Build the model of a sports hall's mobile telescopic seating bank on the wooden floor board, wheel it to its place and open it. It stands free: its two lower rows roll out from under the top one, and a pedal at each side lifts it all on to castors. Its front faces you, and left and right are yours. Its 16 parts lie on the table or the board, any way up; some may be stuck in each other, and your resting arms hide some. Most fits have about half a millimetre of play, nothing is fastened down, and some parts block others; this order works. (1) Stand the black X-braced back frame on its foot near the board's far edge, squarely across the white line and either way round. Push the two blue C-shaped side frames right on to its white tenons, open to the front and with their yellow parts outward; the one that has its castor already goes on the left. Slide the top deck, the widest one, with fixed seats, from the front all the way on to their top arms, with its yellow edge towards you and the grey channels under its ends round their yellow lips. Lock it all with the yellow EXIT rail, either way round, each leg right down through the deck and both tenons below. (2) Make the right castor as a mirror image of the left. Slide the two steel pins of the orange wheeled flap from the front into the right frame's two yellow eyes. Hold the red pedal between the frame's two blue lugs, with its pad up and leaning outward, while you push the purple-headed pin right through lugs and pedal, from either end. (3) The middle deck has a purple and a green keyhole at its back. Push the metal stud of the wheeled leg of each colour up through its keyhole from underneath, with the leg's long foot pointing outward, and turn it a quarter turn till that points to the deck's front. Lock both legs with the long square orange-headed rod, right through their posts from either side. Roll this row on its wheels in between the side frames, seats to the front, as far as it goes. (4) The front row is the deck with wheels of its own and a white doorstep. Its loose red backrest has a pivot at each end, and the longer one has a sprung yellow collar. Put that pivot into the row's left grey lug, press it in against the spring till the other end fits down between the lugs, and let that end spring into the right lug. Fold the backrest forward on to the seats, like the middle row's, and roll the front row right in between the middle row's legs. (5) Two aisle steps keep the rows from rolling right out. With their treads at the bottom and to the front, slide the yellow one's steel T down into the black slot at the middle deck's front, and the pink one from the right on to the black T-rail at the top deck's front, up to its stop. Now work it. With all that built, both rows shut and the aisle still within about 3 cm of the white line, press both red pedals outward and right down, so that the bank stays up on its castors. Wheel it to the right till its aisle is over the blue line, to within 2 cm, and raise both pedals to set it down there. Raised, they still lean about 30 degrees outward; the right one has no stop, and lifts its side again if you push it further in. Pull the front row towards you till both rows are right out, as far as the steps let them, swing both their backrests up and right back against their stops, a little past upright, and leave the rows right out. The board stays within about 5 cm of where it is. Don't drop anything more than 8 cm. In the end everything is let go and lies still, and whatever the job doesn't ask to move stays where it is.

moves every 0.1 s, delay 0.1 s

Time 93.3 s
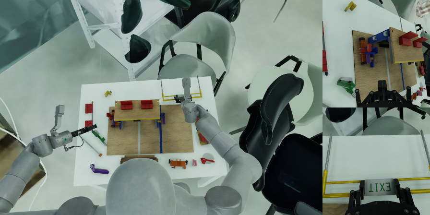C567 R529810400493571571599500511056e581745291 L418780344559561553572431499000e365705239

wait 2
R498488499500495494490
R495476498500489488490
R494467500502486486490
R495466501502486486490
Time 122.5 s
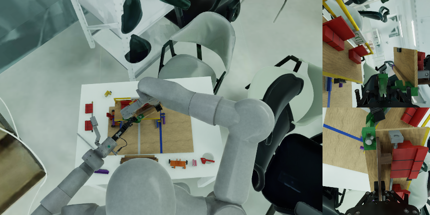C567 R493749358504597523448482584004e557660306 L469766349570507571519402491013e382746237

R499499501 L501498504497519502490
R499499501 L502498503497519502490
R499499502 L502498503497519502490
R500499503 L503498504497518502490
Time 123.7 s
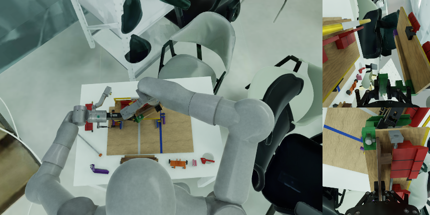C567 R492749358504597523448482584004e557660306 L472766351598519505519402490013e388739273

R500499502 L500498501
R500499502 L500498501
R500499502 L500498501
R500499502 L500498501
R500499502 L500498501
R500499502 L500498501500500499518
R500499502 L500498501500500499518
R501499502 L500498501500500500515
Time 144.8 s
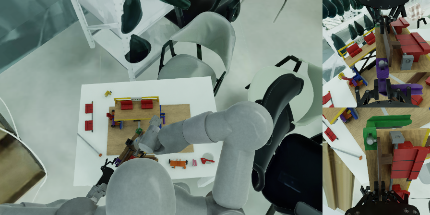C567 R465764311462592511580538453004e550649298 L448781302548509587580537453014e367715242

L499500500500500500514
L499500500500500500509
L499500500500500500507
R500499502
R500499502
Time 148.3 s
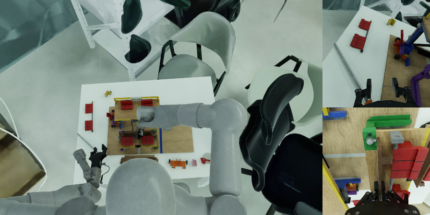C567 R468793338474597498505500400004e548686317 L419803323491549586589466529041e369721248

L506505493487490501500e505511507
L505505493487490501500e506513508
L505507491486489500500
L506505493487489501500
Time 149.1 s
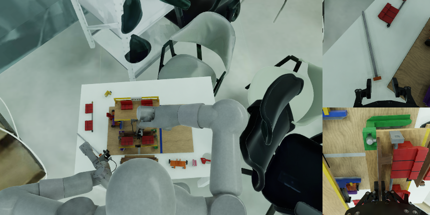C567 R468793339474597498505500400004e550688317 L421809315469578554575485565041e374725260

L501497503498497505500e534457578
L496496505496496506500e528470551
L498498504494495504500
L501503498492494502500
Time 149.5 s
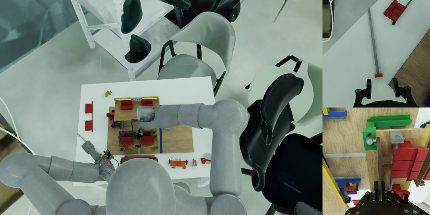C567 R468793338474597498505500400004e550688317 L421810313461581544569495572041e383713284

L503503498492493501500
L502502500496496500500
Re503505500 L502500503
Re503505500
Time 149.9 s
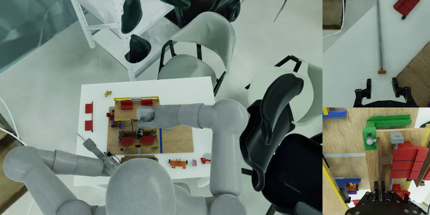C567 R468793339474597499506500400004e550688317 L422811312458584535564500577041e386712287

hold
hold
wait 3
R500502500 L498505503
R500504500 L496509505
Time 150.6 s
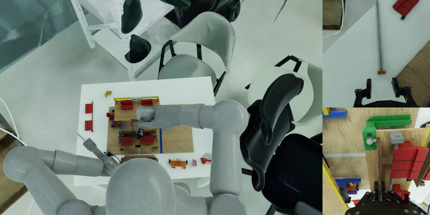C567 R468793338474597498505499400004e551690318 L421812313458583536565499576041e386712287

R500505501 L495510504
R500505501501501500497 L496508503
R500503500 L497505502
R500501498 L497504501
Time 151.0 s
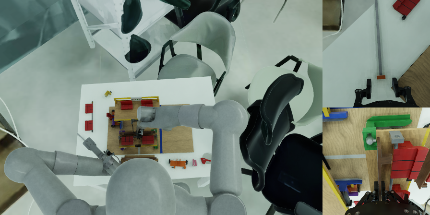C567 R468795339474597499504500400004e551690318 L420815314458583536565500576041e386714286

L497505502
L497506502
L498504501
Re503505500 L498503501499500501460
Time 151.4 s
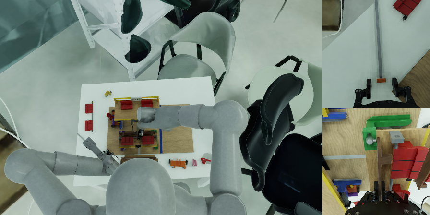C567 R468795339474597499504500400004e551691318 L419817315458583536565500576041e385715286

Re504505500 L498502501499500501460
L499501501500500500471
L500501500500500500485e497503496
L500501500500500500485
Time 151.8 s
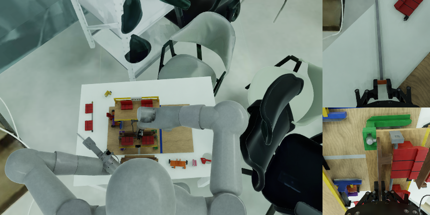C567 R468795339474597499504500400004e551692318 L419817316458583536565500576016e385715286

L500501499500500500485
hold
hold
hold
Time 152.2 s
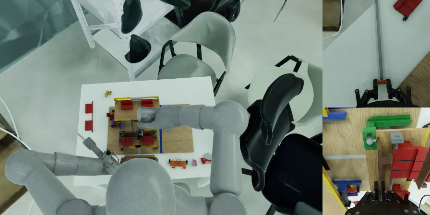C567 R468795339474597499504500400004e551692318 L419817316458583536565500576016e385715285

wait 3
L499488500499502499490
R499499499 L498475501499505499490
R499499499499500500514 L495472508499511498490
R499499500500500500512 L493477511498516497490
R503487502500500500509 L490479512498517497490
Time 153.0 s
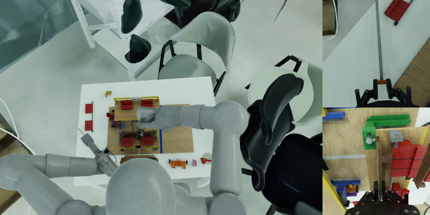C567 R468794338474597498504500400010e552691318 L418809318465585539574500567017e379709279

R507475501 L490480512498518497490
R516469502501500503523 L491481512499516497490e476488454
R523470501501500506523 L492482511499514497490e480495454
R522478502500501505516 L494487507499510497490
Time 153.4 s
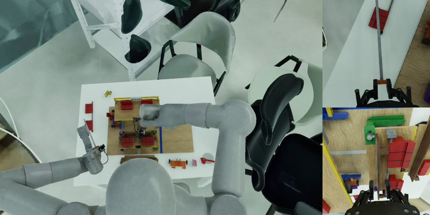C567 R472785338471596498505499400028e558687316 L415802322479587544589498546017e370702264

R526488504500501508500 L494486508499511497490
R532495503500500512500 L494484510499514497490
R533499503500501510500 L492486510500510498490
R530508503500501510500 L492487509500510498490
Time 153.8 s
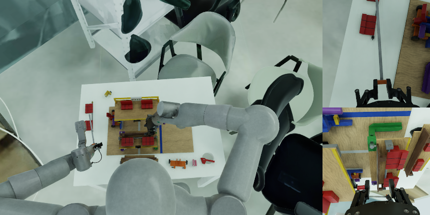C567 R483780339458591498505500400037e576686311 L413797325492589544596495527017e366699250

R530516504499501512500 L494485510499513498490
R531520503498502510500 L492486510500511498490
R530521503499502510500 L492486511501511498490
R530521504499501512500 L492486510500512498490
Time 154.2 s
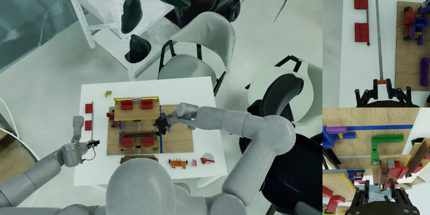C567 R493785341443582497506501400037e588691305 L411792328504590544599492509017e365699243

R530521504498501511500 L492487510500511499490
R524527506498501509500 L491487511501512499490
R518533507499501509500 L490487511501515499490
R513529503499501506500 L490490509501510499490
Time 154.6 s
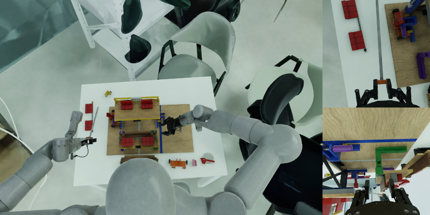C567 R501793344432573496506501400037e594697301 L409788331513590542599490491017e365699240

R496526497 L491492508502509499490
R478523495 L492492508502512499490
R471523493 L490492509502511500490
R483514495 L488492511503513500490
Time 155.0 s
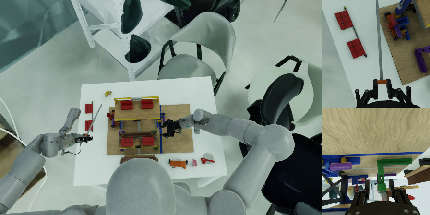C567 R498802344429571497505501400037e591703303 L406785334521589541596489474017e365699238

R495506497 L488491511504517499490
L487493511504518500490
L488496510505517500490
L493507501505517500490
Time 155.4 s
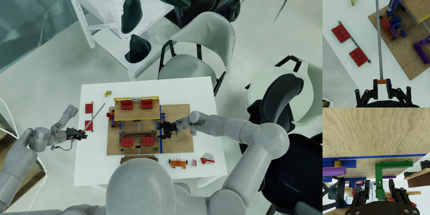C567 R495804343429571496506500400037e589705305 L401783337532586539586491450017e365698239

L496518492504518500490
L498524488503518499490
L497525490503518499490e501506511
L495523496502519500490e502507519
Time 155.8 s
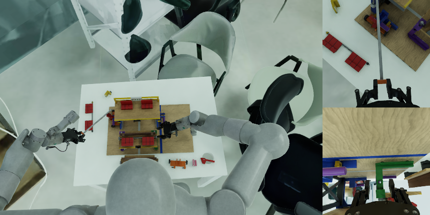C567 R495804343429571496505500400037e588705305 L400789335542583535570495428017e365698242

L493520501501518500490
L492517505501518500490
L491516505501519500490
L491516505501519500490
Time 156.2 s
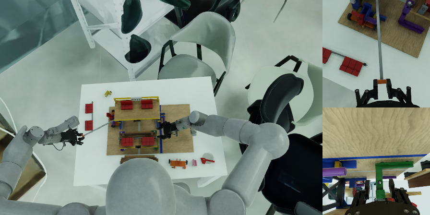C567 R495805343429571496505500400037e588705305 L398796335552582524547497412016e366701252

L491516505501518500490
L494511504501510500490
L495510503501508500490
L495508503501510500490
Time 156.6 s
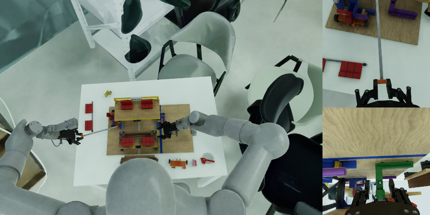C567 R495805343429571496505500400037e588705305 L395801337556582515527498404016e370704263

L496508504501510500490
L497506504501508500490
L500506503500507500490
L503506503500507500490
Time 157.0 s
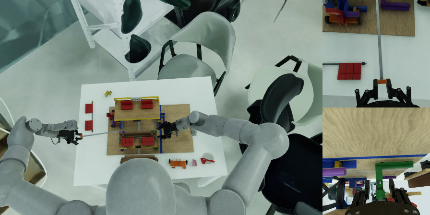C567 R495805343429571496505500400037e588705305 L393805338557582507513499401016e373707271

L505506503501508500490
L504505503501507500490
L502503503501503500490
L501501502
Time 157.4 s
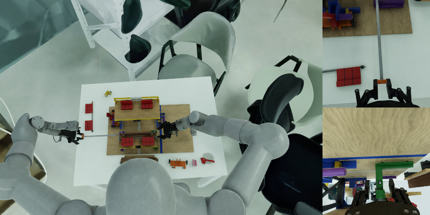C567 R495805343429571496505500400037e588705305 L394806338558582503504500400016e376709275

hold
hold
hold
R495505499 L503498500
R491509499 L504498499
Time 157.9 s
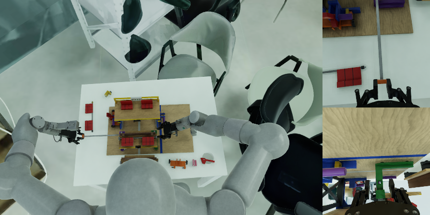C567 R495805343429571496505500400037e588706305 L395807338558582503504500400016e376709275

R490510497 L504498499
R493506498 L502499499
R494504499
R494504500
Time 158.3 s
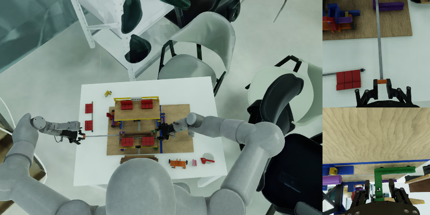C567 R492809342430571496505500400037e586708307 L396806338558581503504501400016e375709274

R494503500
R494503500
R494504501
R494503500 Le501494503
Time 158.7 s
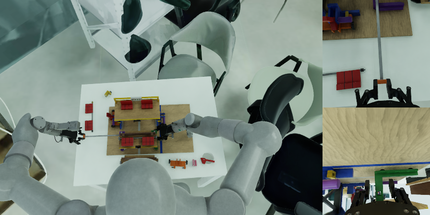C567 R490811342430571496505500400037e584709307 L396806338558581503504501400016e375708274

R496501500500500500462 Le501494503
R498499500500500500462
R499499500500500500474 L502499501
R499499500500499501486 L502499501
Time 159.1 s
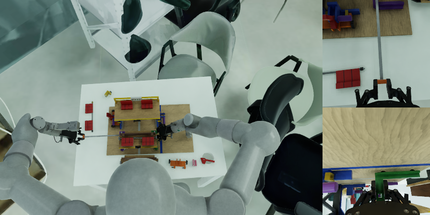C567 R490811342430571496505500400015e583710308 L395806338558582503505501400017e376707275

R499499501500499501486
R499499501500500500486
hold
hold
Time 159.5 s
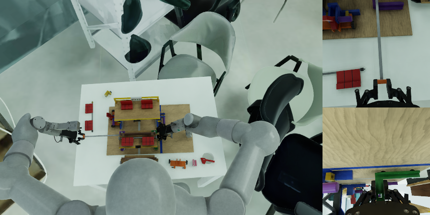C567 R490811342430571496505500400015e583710308 L396806338558582503505501400017e376707275

hold
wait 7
L503501501
L506501502501500501490
L505501501
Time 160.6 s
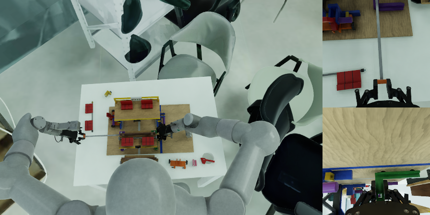C567 R490811342430571496505500400015e583710308 L397806339557582503504501400017e376707275

L504499500
L504500499
L503500500
L504500500
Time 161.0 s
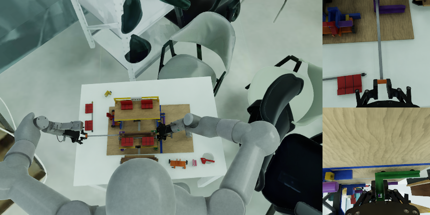C567 R490811342430571496505500400015e583710308 L399806339557582504504501400017e375706275

L506500500
L505500500
L504500500
L505500500
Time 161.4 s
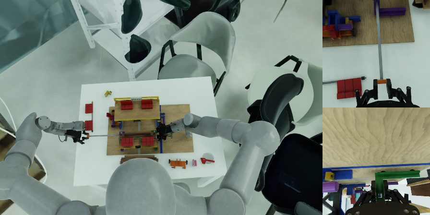C567 R489811342430571496505500400015e583710308 L401806339557582504504502400017e375706275

L504499500
L504499500
L505500500
L505500500
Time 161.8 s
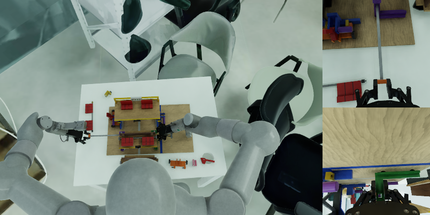C567 R489811342430571496505500400015e583710308 L404806339557582504504502400017e375706274

hold
hold
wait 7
L500500501
L511500501
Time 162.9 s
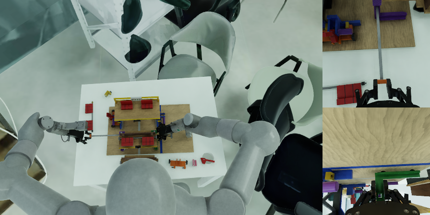C567 R489811342430571496505500400015e583710308 L404806339557582504504502400017e375705274

L521500501
L528500500
L528500500
L529500500
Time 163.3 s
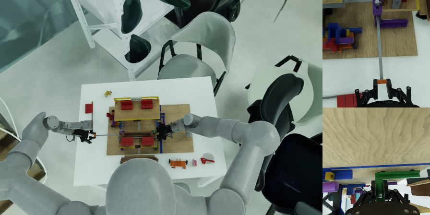C567 R489811342430571496505500400015e583710308 L413807340557582504505502400017e375704275

L529499500
L529499499
L529500500e502505503
L527500500e502506503
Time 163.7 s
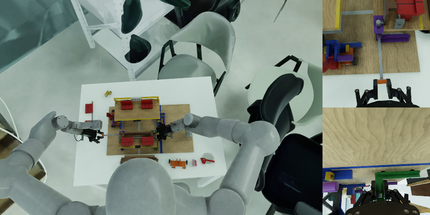C567 R489811342430571496505500400015e583710308 L422807340557582504505502400017e376704276

L524500500
L520500499
L513499499500501499490
L510499499
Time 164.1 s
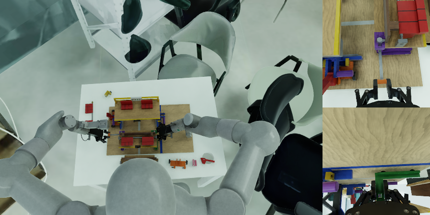C567 R489811342430571496505500400015e583710308 L430807340557582504505502400017e377705277

L510500500
L512500501
L511499500
L511499500
